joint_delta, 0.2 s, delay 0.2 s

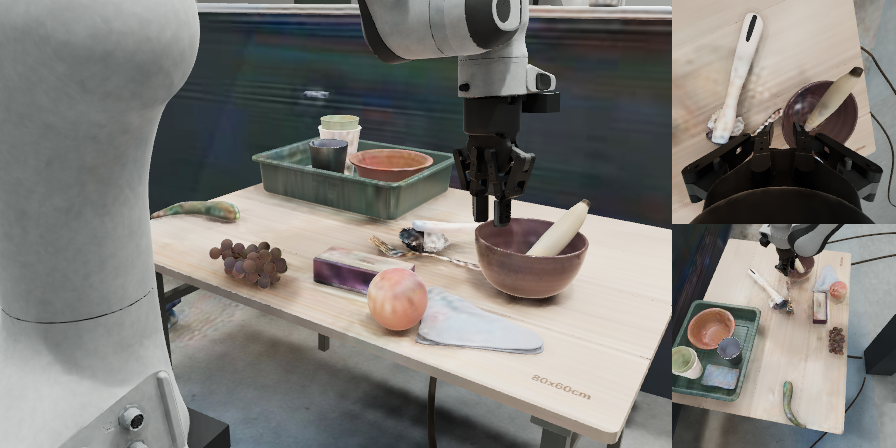R joints -10 21 -6 -123 -9 141 -23, 526 -170 90, -10 -11 -99, -51 -85 14, 32. Camera -266 -377 363, 81 47 -35, 50 -87 0

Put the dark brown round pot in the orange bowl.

R498515499497497531503499
